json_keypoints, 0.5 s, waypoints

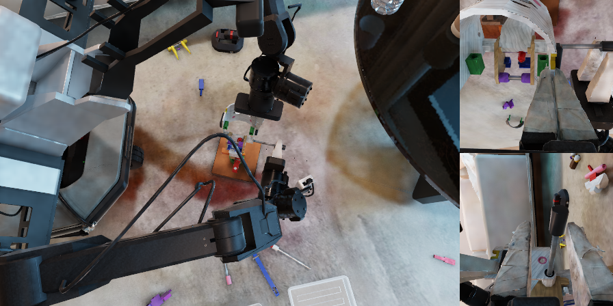R 425 -12 199, 22 96 -15, -2 -15 -99, 28. L 364 25 266, -4 -16 -99, 97 -23 0, 4. Camera 298 -308 987, 0 33 -94, 100 0 0
{"right": {"points": [398.8, -127.2, 216.8, 425.8, -8.0, 222.2, 425.1, -15.4, 174.8]}, "left": {"points": [368.8, 44.3, 384.4, 375.1, 21.8, 266.1, 352.3, 27.3, 266.1]}}

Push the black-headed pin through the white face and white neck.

{"right": {"points": [407.8, -129.7, 217.6, 435.3, -10.6, 222.6, 435.0, -18.2, 175.4]}, "left": {"points": [369.8, 44.0, 384.4, 373.5, 22.1, 266.0, 354.1, 26.9, 266.2]}}
